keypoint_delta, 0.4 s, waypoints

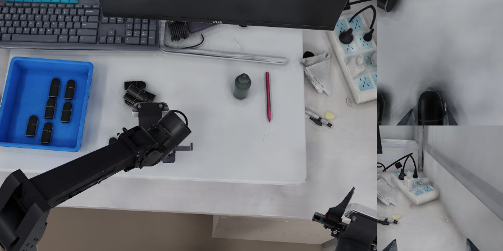R 357 998 199, 41 11 91, 91 -11 -40, 57. L -78 1097 336, 0 94 34, 100 0 2, 27. Camera 1110, 0 94 34, 100 0 0

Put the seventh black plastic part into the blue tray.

R501501500503498497495499501 L489485501482501500518501501
